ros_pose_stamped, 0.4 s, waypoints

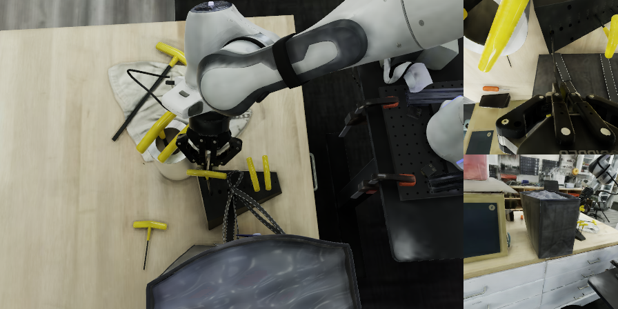R 623 81 200, 12 60 -79, -98 21 0, 6. Camera 600 324 1131, -3 -28 -96, -99 11 0
pose: {position: {x: 0.6231, y: 0.0812, z: 0.1996}, orientation: {x: -0.596, y: 0.736, z: 0.204, w: 0.249}}
gripper: {position: 0.0063}

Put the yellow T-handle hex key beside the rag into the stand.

pose: {position: {x: 0.6252, y: 0.0809, z: 0.2007}, orientation: {x: -0.596, y: 0.736, z: 0.203, w: 0.249}}
gripper: {position: 0.0032}
